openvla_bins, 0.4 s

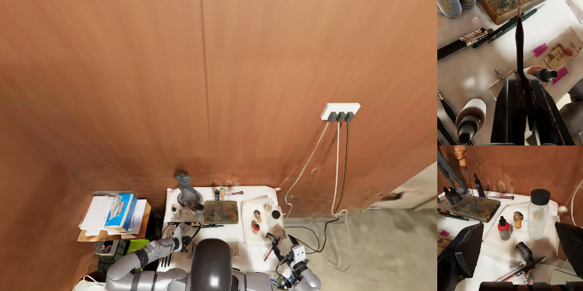R 275 415 831, -36 -52 77, 93 -24 28, 80. L -133 450 917, 54 20 82, 78 26 -57, 4. Camera 1087, 0 -65 -76

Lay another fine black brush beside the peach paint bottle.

128 128 128 128 128 128 255 122 139 122 125 119 109 0
